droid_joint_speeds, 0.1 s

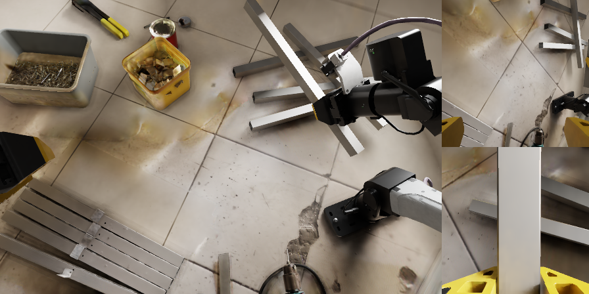R joints 7 48 42 -50 -9 -2, 223 -346 153, 54 23 -81, 24 -96 -12, 22. L joints -37 69 80 -59 21 -47, 213 170 297, 30 -65 -70, -7 -75 66, 69. Camera 0 -12 683, 36 -17 -92, -36 -93 3

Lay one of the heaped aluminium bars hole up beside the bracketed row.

[1.34, -0.35, -0.04, 0.25, 0.30, 1.42, 1.00, -0.67, 0.14, -0.50, 1.32, -0.12, -0.96, 0.34]
